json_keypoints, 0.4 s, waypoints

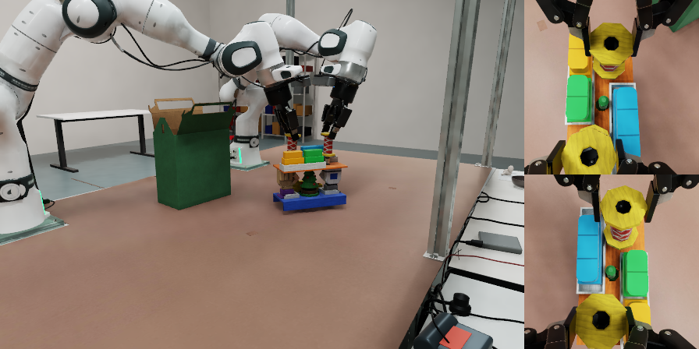R 518 96 235, 22 27 -94, 78 -63 0, 48. L 606 173 238, -21 -25 -95, -78 62 1, 52. Camera 1120 -907 397, -57 79 -24, 81 58 0
{"right": {"points": [492.5, 64.4, 347.7, 491.7, 117.7, 234.9, 545.1, 74.9, 235.1]}, "left": {"points": [631.7, 202.8, 351.8, 577.8, 195.5, 239.0, 634.3, 150.7, 237.9]}}

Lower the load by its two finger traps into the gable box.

{"right": {"points": [491.1, 63.1, 359.1, 505.8, 105.3, 246.8, 528.5, 87.2, 246.7]}, "left": {"points": [630.0, 201.0, 361.1, 592.6, 180.8, 247.8, 617.8, 161.0, 247.5]}}
